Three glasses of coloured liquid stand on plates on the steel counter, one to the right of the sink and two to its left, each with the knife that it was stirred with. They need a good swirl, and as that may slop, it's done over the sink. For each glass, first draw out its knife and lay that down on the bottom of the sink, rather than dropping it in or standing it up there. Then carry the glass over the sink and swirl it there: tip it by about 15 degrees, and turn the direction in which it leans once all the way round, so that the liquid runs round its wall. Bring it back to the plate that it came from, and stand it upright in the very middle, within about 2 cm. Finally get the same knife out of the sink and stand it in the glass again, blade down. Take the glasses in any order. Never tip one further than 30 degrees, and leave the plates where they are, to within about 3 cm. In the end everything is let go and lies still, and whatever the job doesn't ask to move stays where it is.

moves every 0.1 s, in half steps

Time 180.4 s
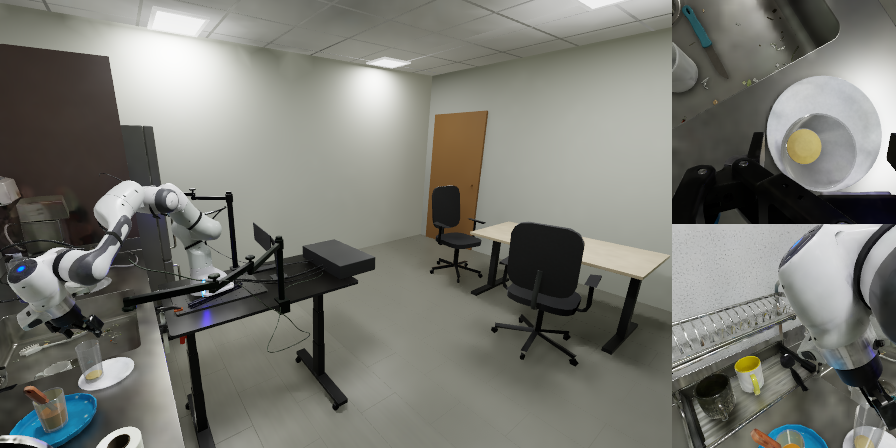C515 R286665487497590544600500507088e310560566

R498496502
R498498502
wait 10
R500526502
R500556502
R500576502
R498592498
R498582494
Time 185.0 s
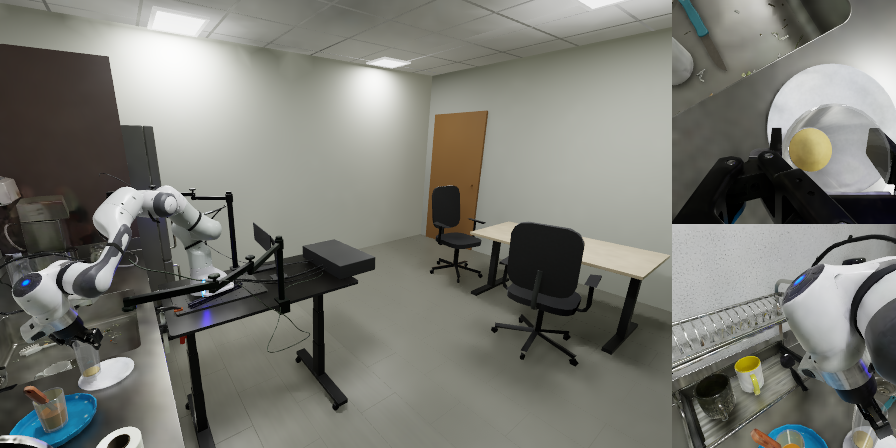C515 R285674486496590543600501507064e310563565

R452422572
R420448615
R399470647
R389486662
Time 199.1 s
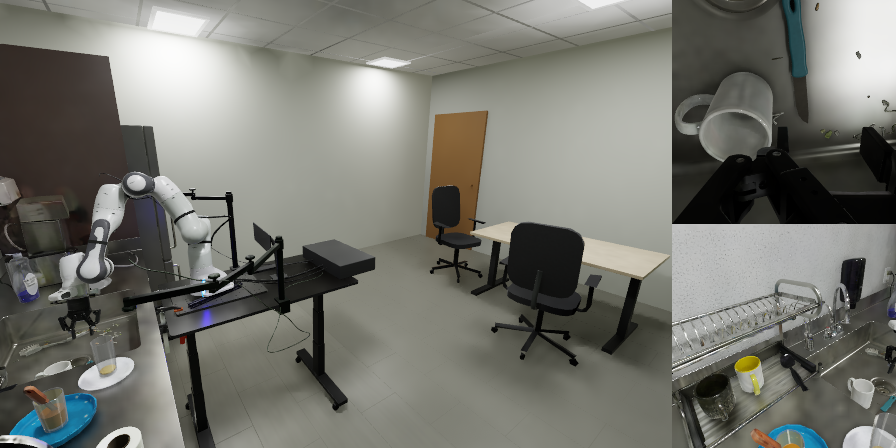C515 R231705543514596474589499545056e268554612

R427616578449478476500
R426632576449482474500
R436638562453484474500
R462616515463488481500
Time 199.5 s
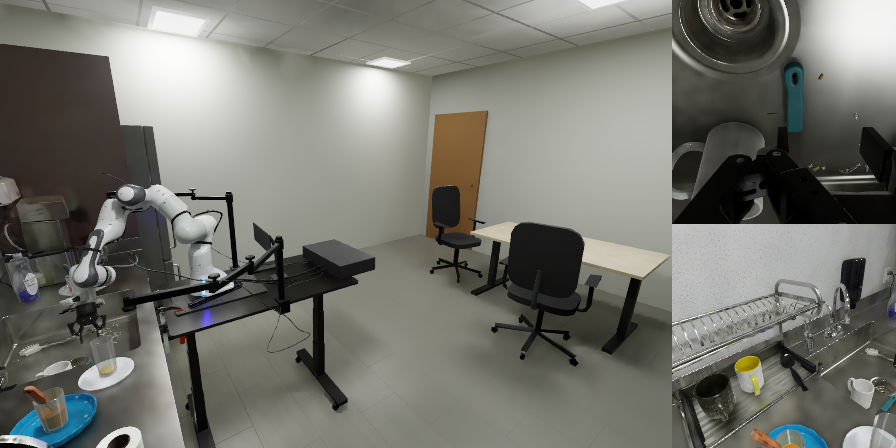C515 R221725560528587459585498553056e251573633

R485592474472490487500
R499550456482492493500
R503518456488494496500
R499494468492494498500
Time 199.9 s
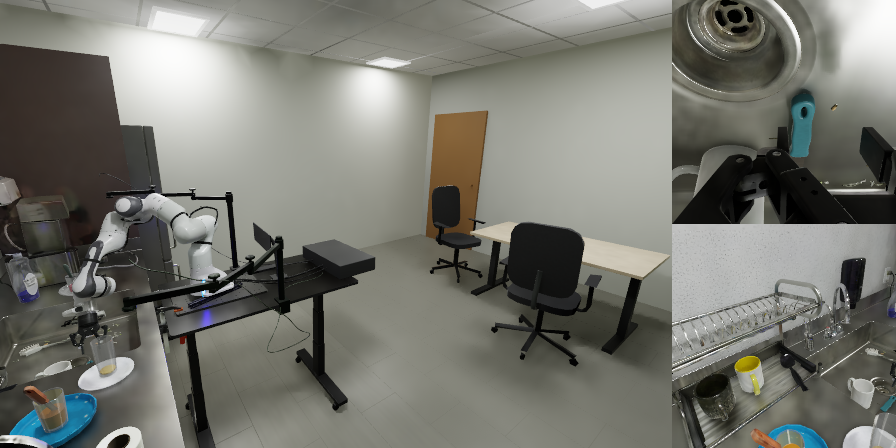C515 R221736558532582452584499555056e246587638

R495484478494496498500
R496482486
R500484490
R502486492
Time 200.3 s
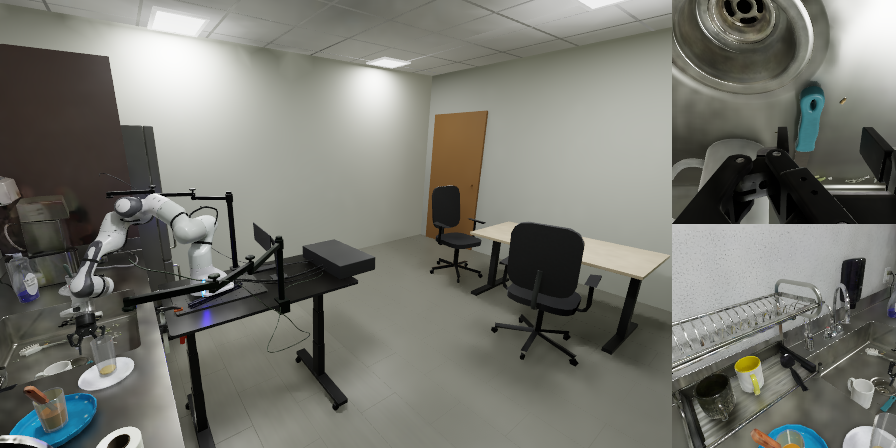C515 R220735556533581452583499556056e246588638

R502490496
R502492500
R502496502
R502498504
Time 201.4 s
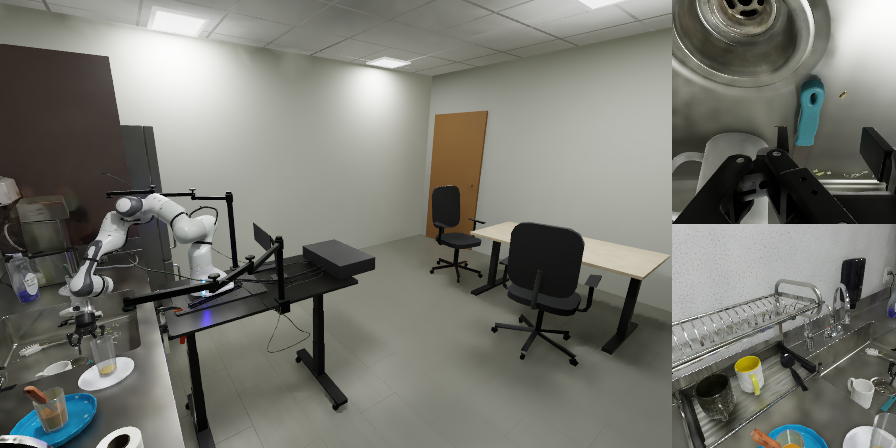C515 R220734556534580451583500556056e246588638

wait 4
R504522486502498502500
R511544470
R517562461
R517576455
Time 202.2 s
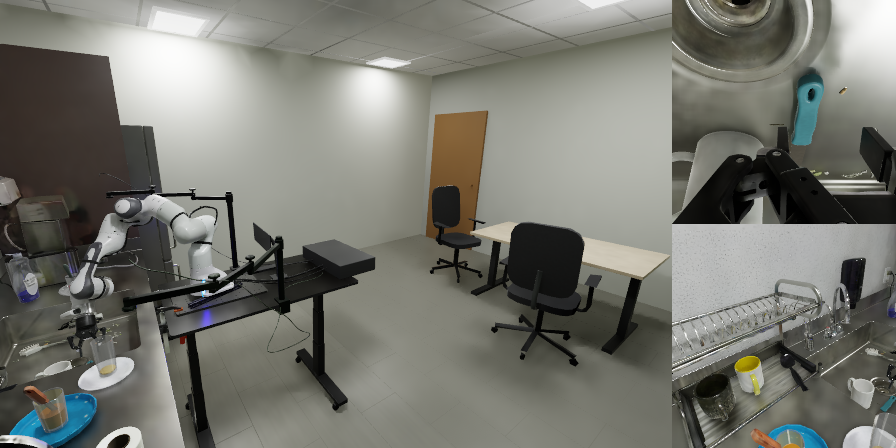C515 R223736553535580451582499557056e245590637

R509574464
R499566472
R489548484502500504491
R484534493502500504491
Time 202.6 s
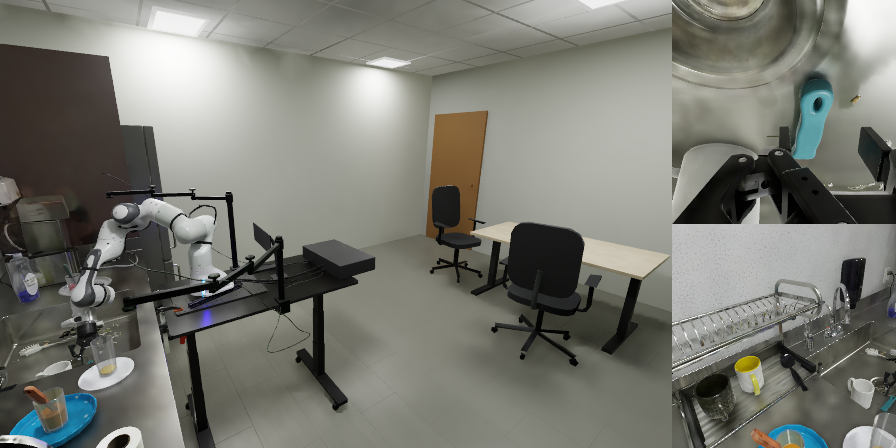C515 R226742549536580451582499558054e244595634

R482526499502500504494
R484522501
R486522500
R490520500
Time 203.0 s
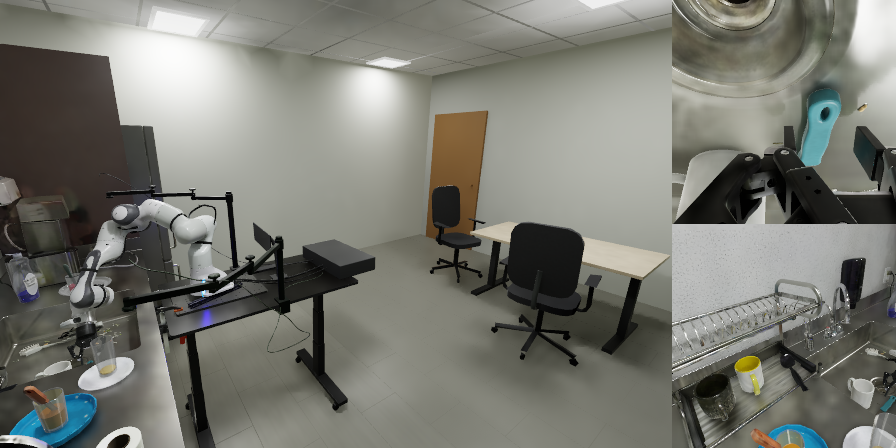C515 R225744549535580451582499557048e243597633

R494516498
R498510498
R498504498
hold
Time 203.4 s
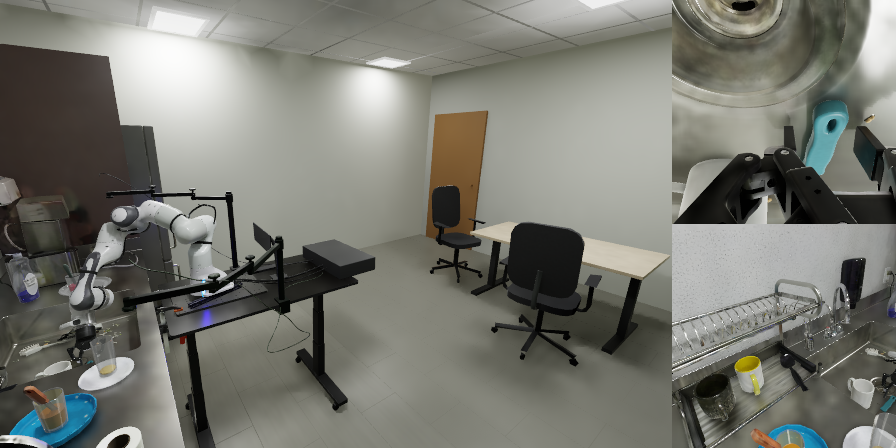C515 R224746548534581452582500558048e243598632

R500496502500500500460
R500496502500500500460
R502496502500500500460
R502496502500502500466
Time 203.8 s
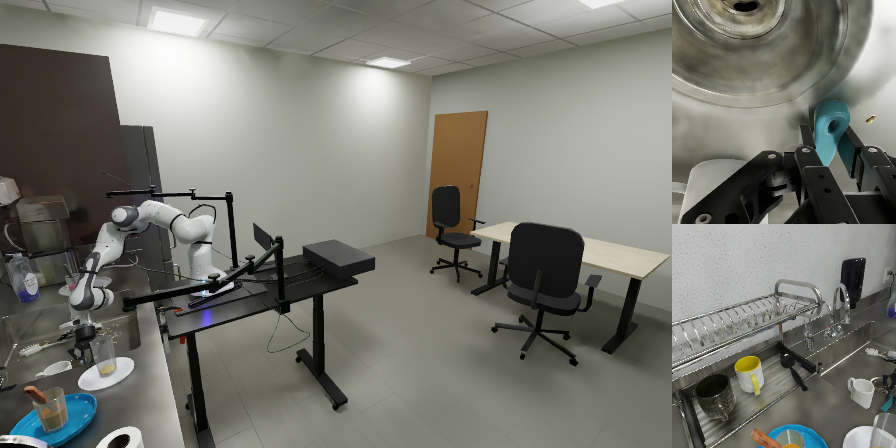C515 R224746548534581452582500558022e243598632

R502496502500502500476
R502496502500502500481
R502496502500502500481
R502496502500500500481
R502496502
R502496502
R502496502
R502496502
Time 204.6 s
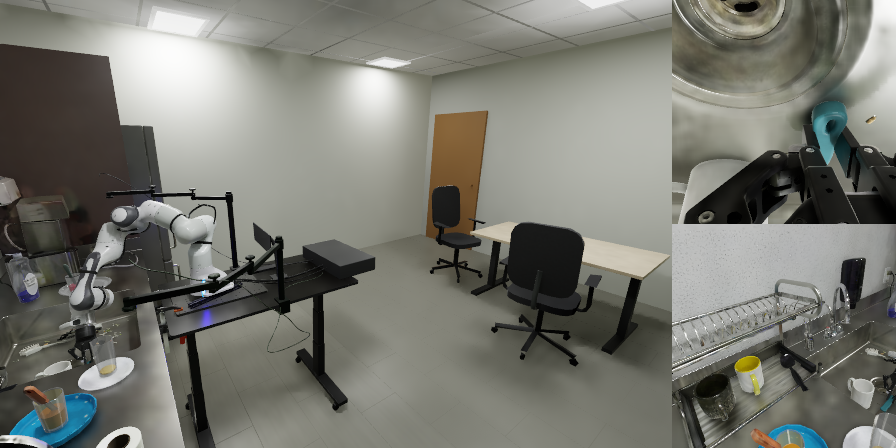C515 R224746548534581452582500558020e243598632

R502478502
R502460502
R510420496506504504490
R516382491512506508490
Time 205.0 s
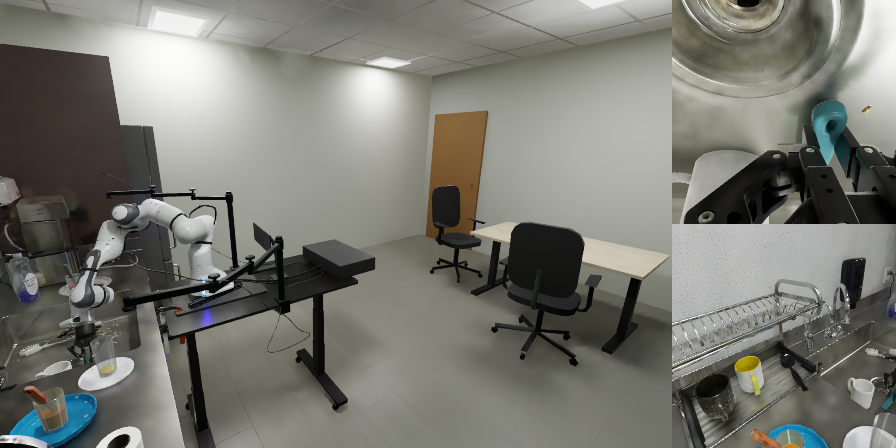C515 R224743549533581452582501557020e244596633

R535346483529512515490
R553322480543518523490
R565314478559522530490
R567324482567524532490
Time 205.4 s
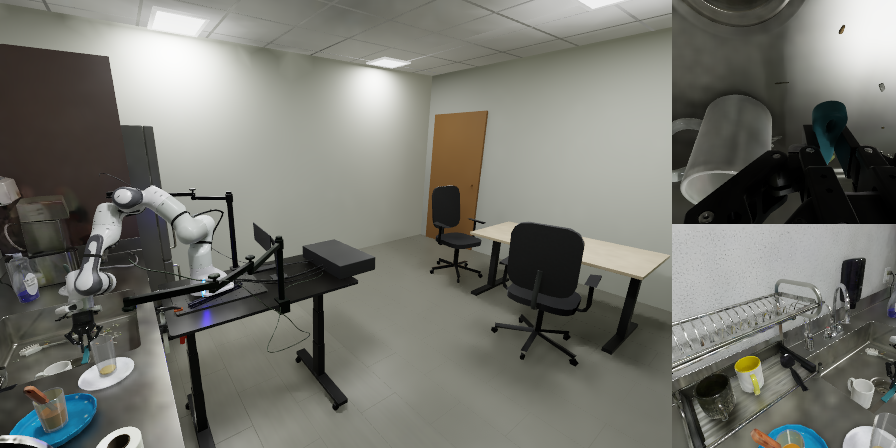C515 R230721544521592466587499550020e255569620

R548356490555520528490
R536364489549522528490
R526392495537520521490
R530396501543522519490
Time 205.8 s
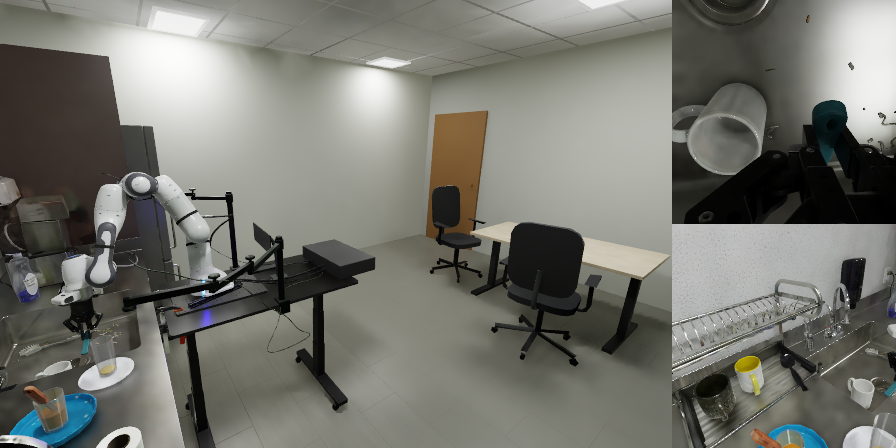C515 R235705541505599487591501542020e278549599

R524420501536518513490
R536400491547522516490
R545380482559526518490
R553356470569530520490
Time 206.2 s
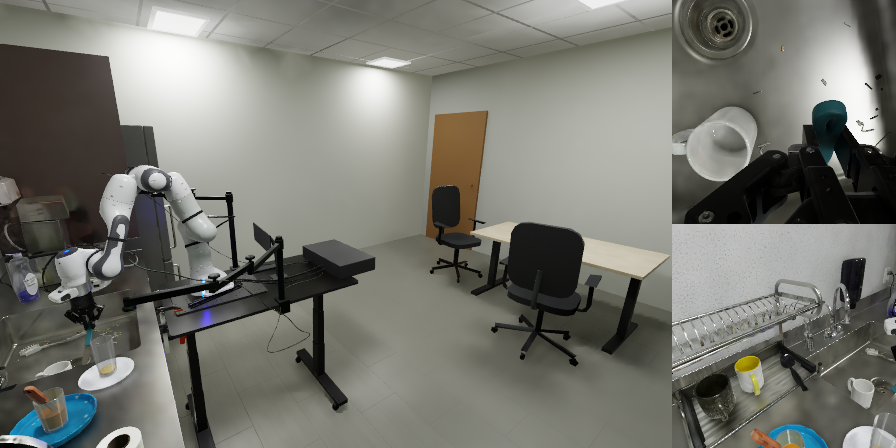C515 R242690541497599514595499531020e296541595

R555340456573532522490
R554332448575530522490
R552334446575530520490
R556338438569528516490
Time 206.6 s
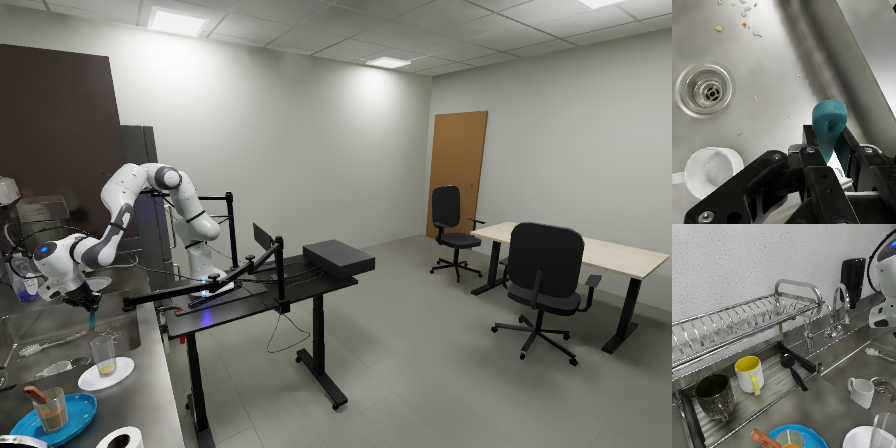C515 R254665536493587549599499516020e306540591

R562344426562524512490
R575350409544516509490
R589354397528510505490
R608362384514506502490
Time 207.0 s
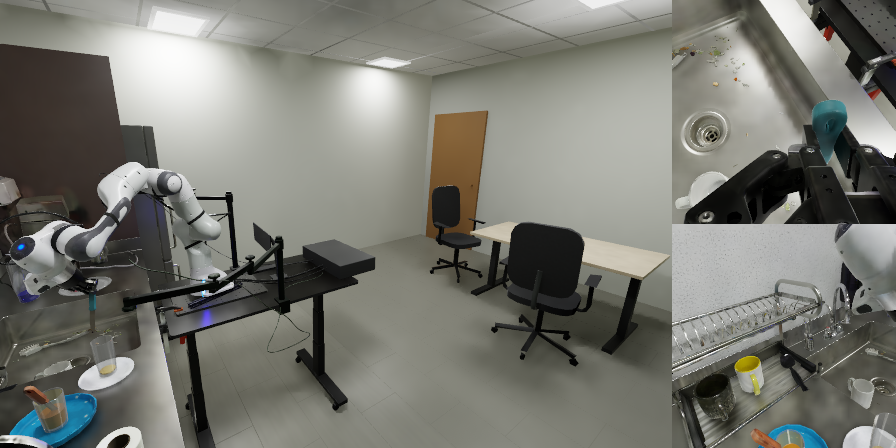C515 R264641526492575566600502510020e310544583

R624368376508506498490
R635402361506506496490
R643436349506504496490
R625480360506504494490
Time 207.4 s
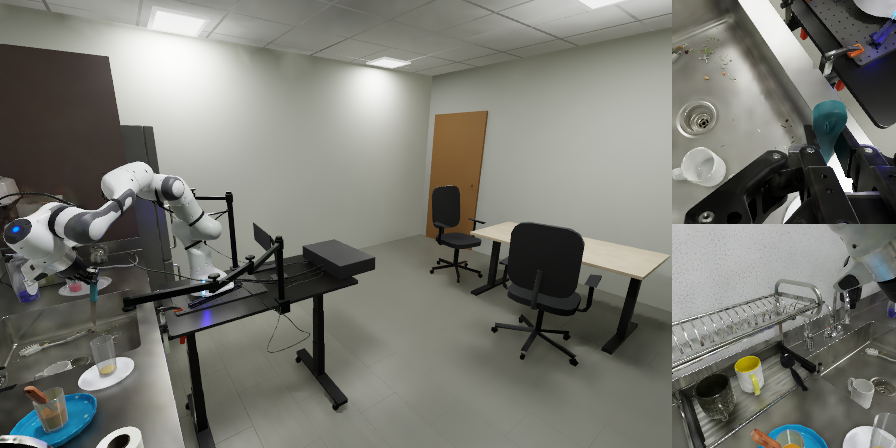C515 R282625509492575566600503509020e314550575

R606510374508504494490
R567520414508504494490
R538516447506504494490
R523508471504504494490
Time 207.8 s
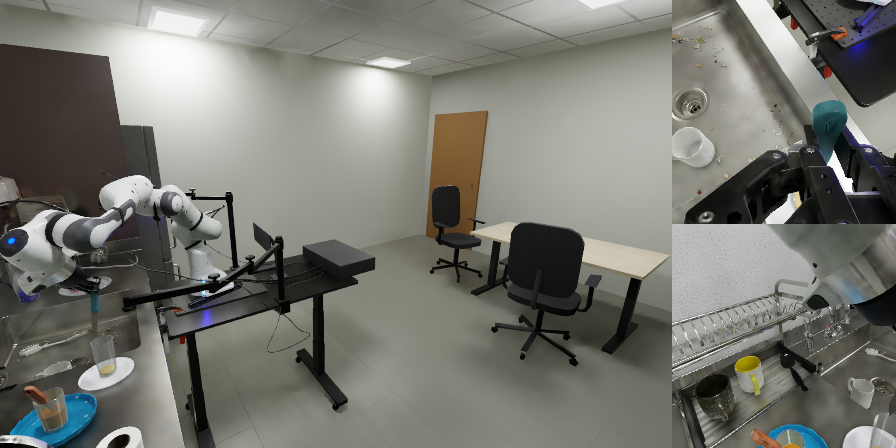C515 R291628497491573568600503509020e315563564

R519496483502504494490
R522490491502504494490
R524490495504504494490
R520494493502504494490
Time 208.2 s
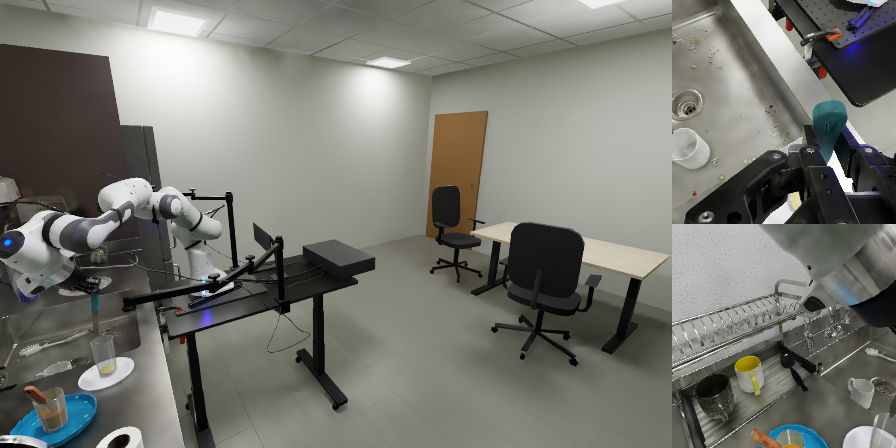C515 R292627497494572569600501508020e315565562

R514496492
R508496492
R504494494
R502494498
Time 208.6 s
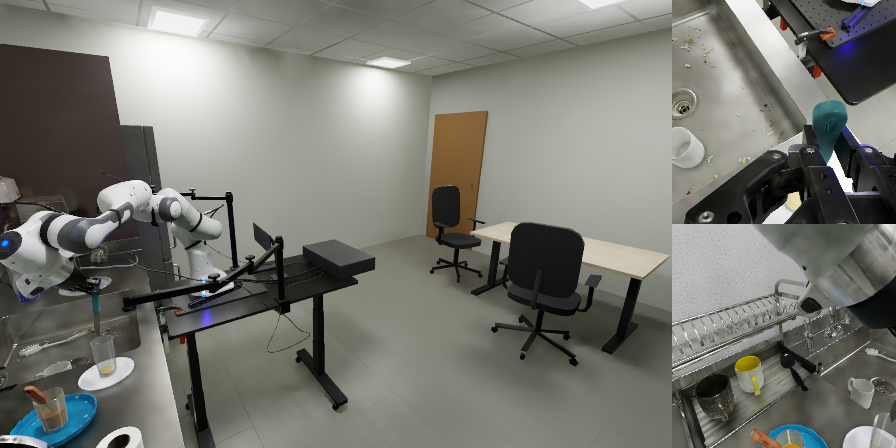C515 R293627496495573569600500507020e315568561

hold
hold
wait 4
R502530500
R504558498
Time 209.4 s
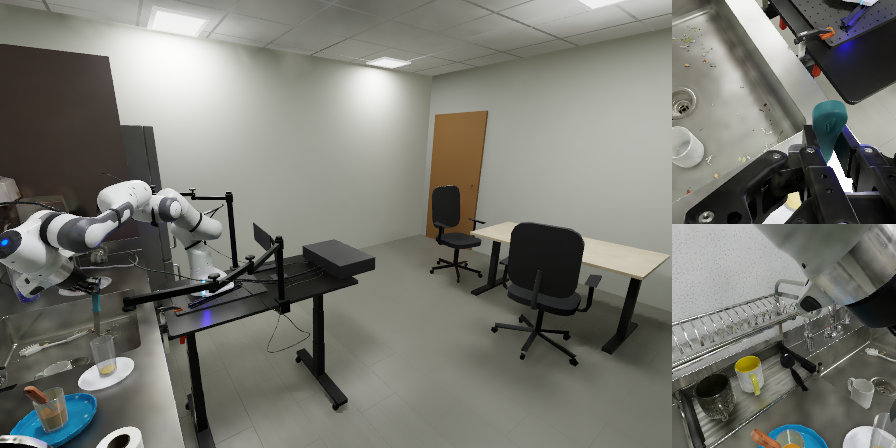C515 R293627496495573569600500507020e315568560

R504604496
R502638492
R500652492
R498650494
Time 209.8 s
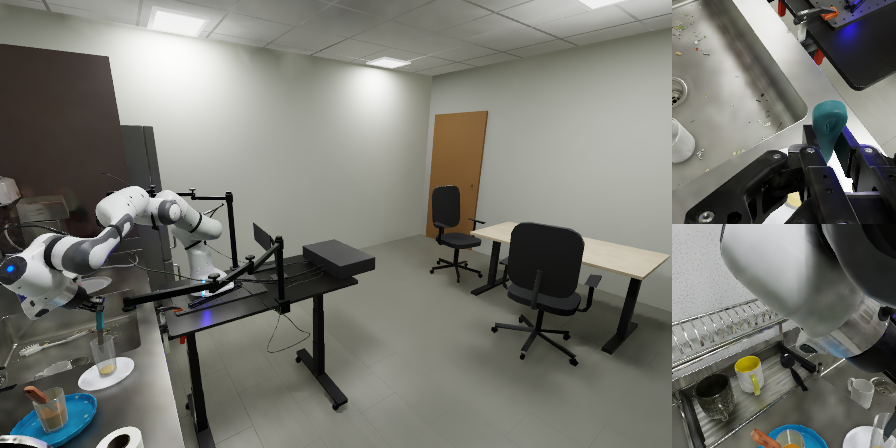C515 R294643495496572569600500507020e314570559

R496622494
R496596494
R498564494
R498546492
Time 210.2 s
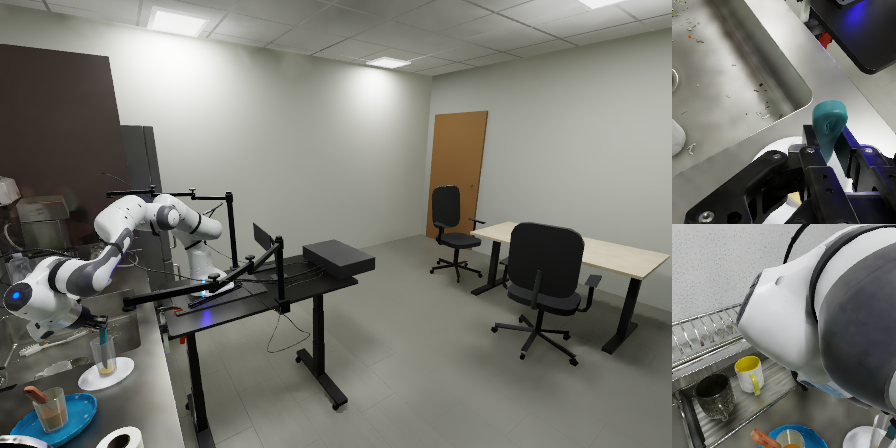C515 R294660495496571570600500507020e314576556

R498526492
R498516494
R498510494496498500531
R498510494496498500531
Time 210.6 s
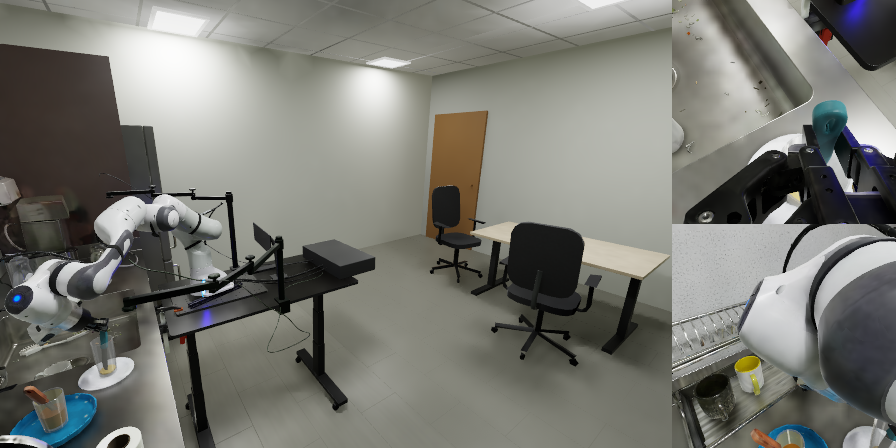C515 R294662494496571570600500507024e314576556

R498508494496498500530
R496508494496498500521
R496508496496498500512
R498506500
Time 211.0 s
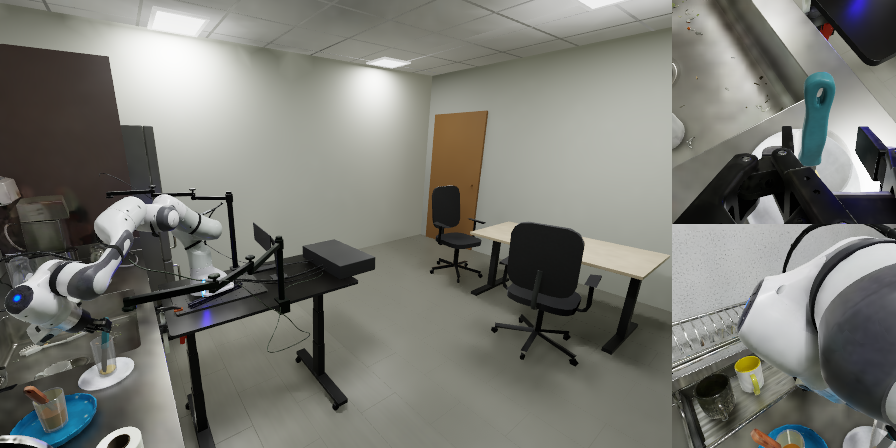C515 R294663493495572569600500507050e314576556

R498502502
R498498504
R498494504
R498494504
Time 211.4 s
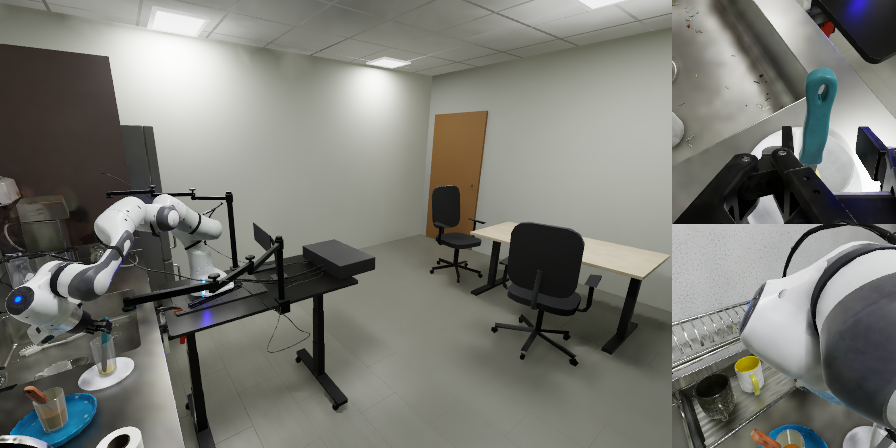C515 R294664493495573568600500507050e314576556

R498494502
R498496502
hold
R502478486500500500510
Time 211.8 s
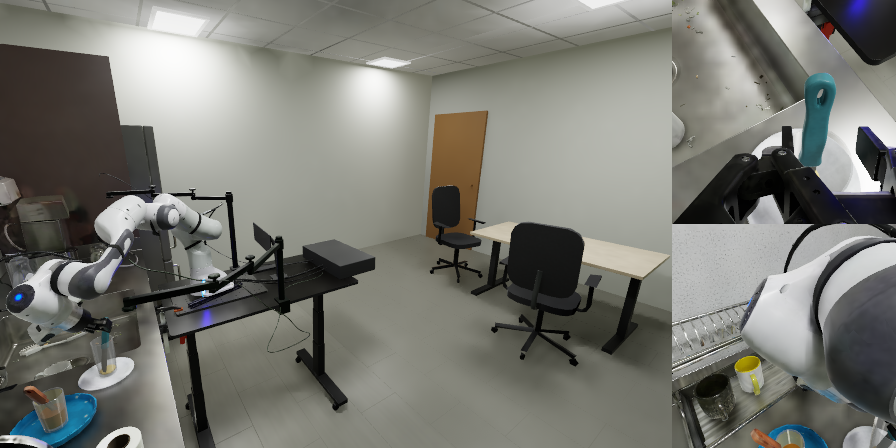C515 R294663494495573568600500507052e314575557

R503458470500500500510
R479428467494498502506
R455408469488496502500
R412416497478496503500
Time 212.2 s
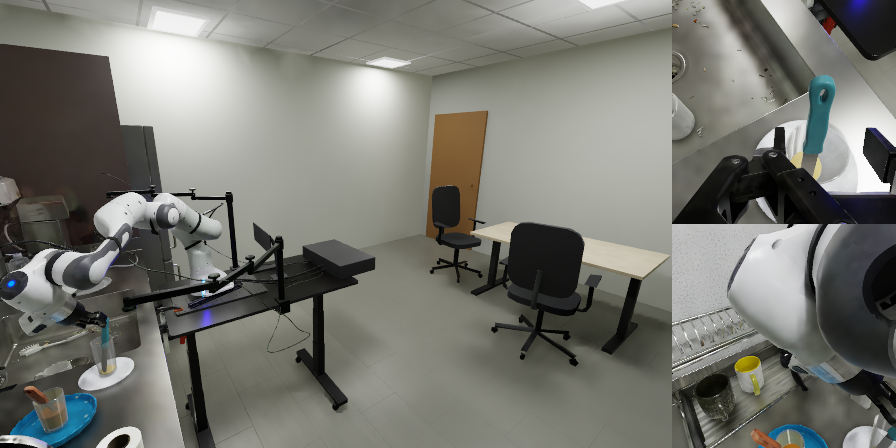C515 R291654489495577564600501507060e313573558

R416436513482496503500
R389448540474494501500
R372484570466492503500
R357512597458490503500
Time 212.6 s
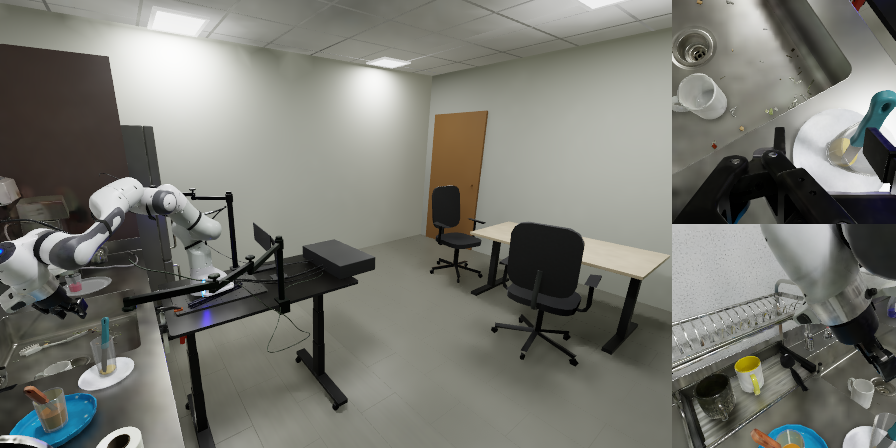C515 R273647489493587548600503508060e308559568

R356542627458490503500
R367574660464492501500
R384614690476492499500
R397644702482490497500
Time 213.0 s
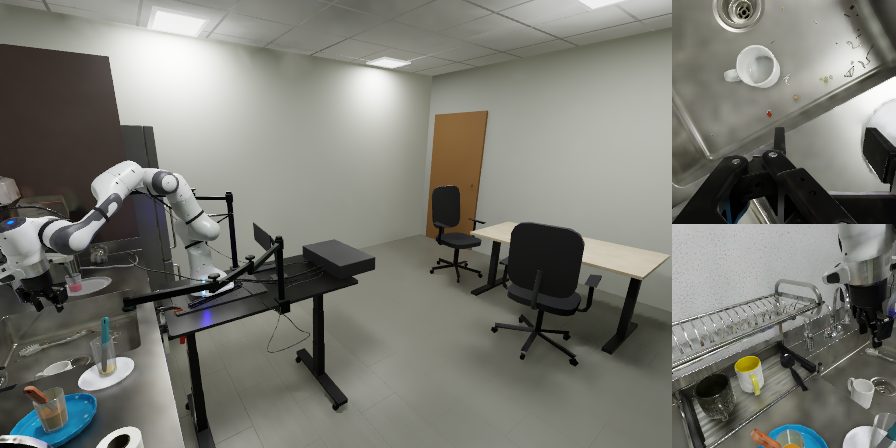C515 R247650502490597523599508509060e304543587

R392638690486490496500
R375598656482490499500
R354544623480492503500
R339512605480492503500
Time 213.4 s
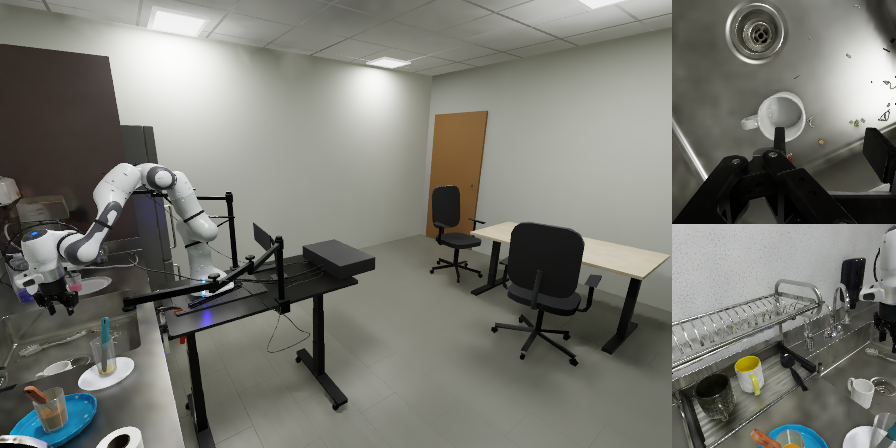C515 R227668528490598515599508511060e299539596

R337490599480494503500
R337482597480494501500
R343474605480494501500
R348470611478494501500
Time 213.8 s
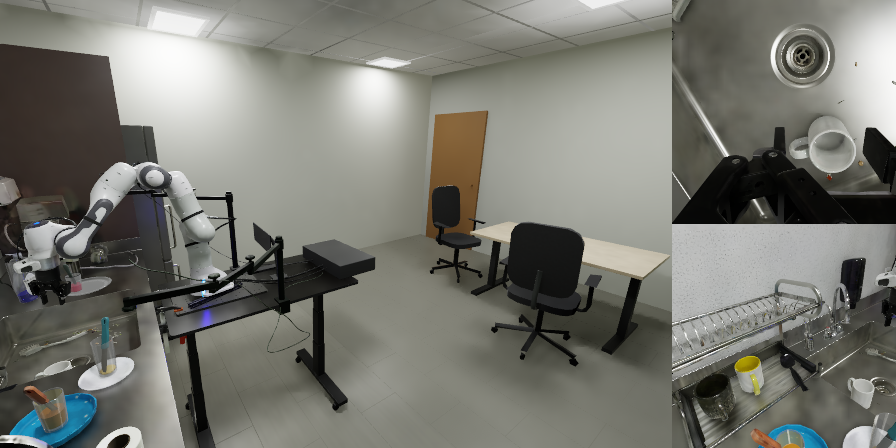C515 R204666547490599505599510511060e293539603

R356462621478494501500
R362456629478494501500
R370450634478492501500
R374446636478492503500
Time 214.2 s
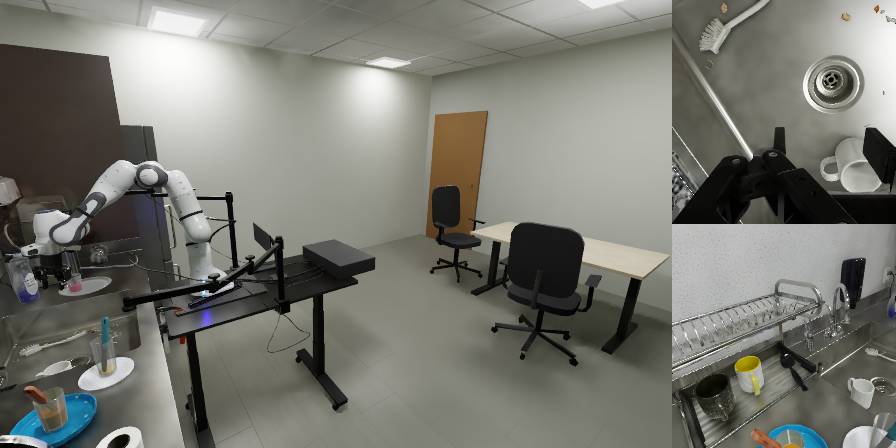C515 R185661570490599493599511510060e288538612

R379442638478492503500
R385442640478492501500
R391438642478492499500
R393436642478490497500
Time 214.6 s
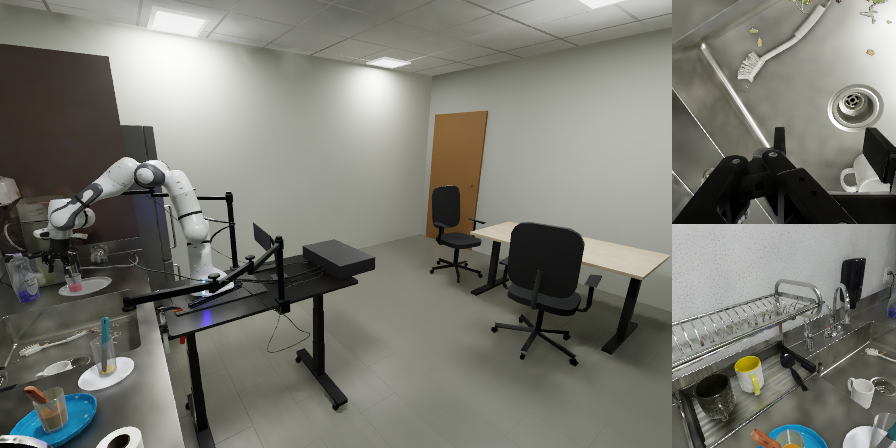C515 R172654593487598484599514510060e286538620

R391442644478490497500
R389452646478490497500
R391478650476490497500
R395502652476488497500
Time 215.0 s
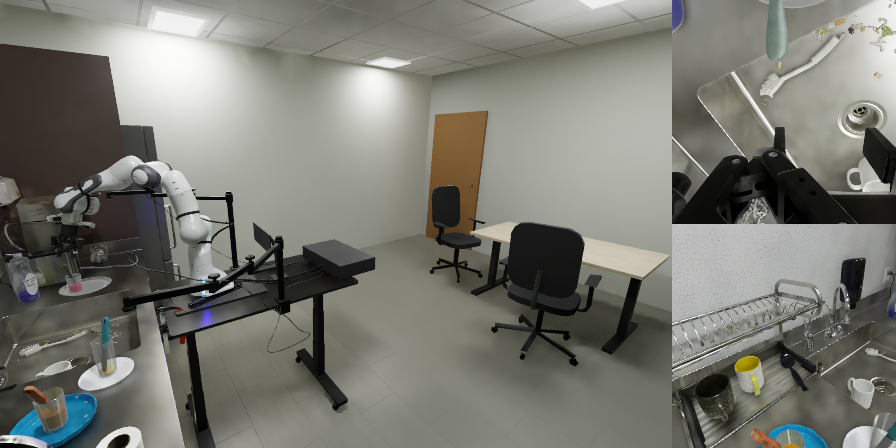C515 R159644622488595472598515509060e280541629

R408520625480488499500
R421530599484488499500
R439524546488490498500
R452514508492490498500
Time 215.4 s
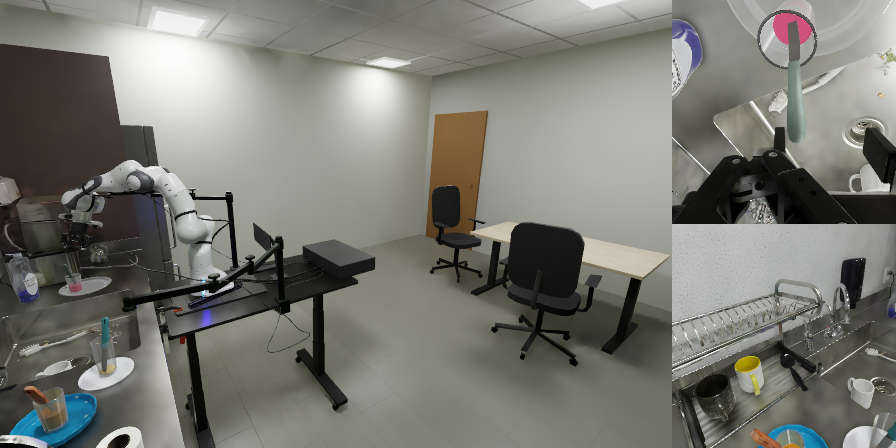C515 R152648640488593466598516509060e271547636

R461504485494490498500
R469498479496490498500
R473496481496492500500
R475498485496492500500
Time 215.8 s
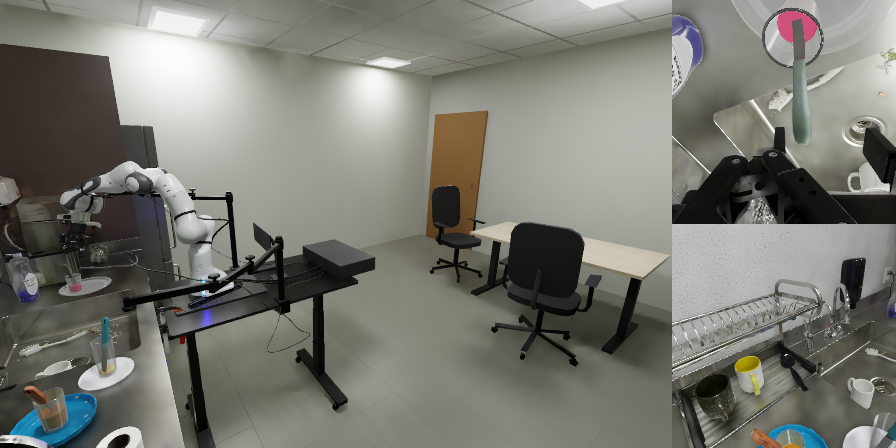C515 R151648639489593465598515510060e270549636

R476498489498494500500
R476494495
R478488499
R484486503
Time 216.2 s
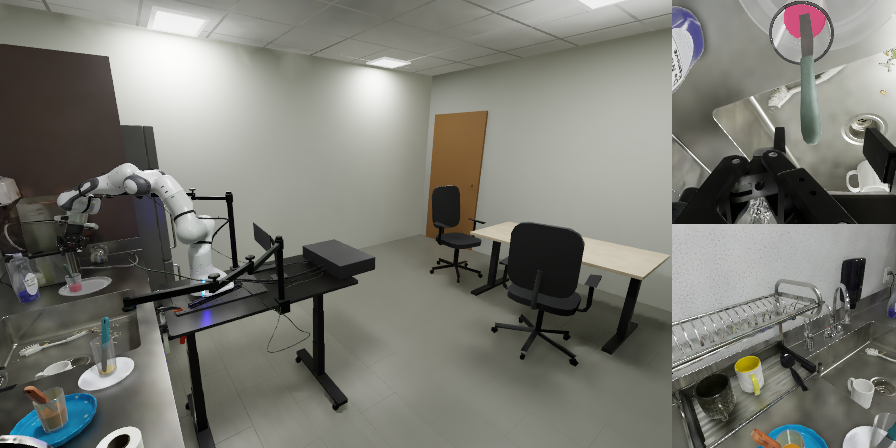C515 R148649637491593463598515513060e267551636

R492488502
R500492504
R504498504
R506500504
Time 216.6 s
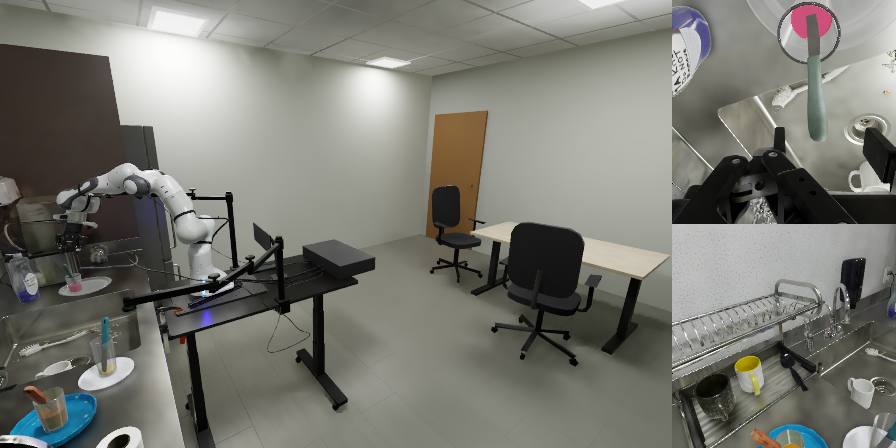C515 R147648637490593463598515513060e266552636

R506500502
R506500500
R506500498
R506500498
R506500498
R506500500
R504500500
R504500500
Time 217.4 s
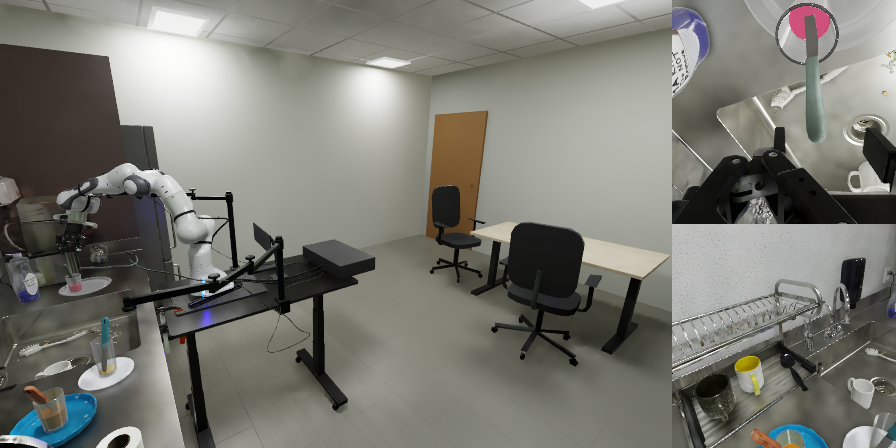C515 R148648638491593464598515513060e266552636

hold
hold
hold
hold
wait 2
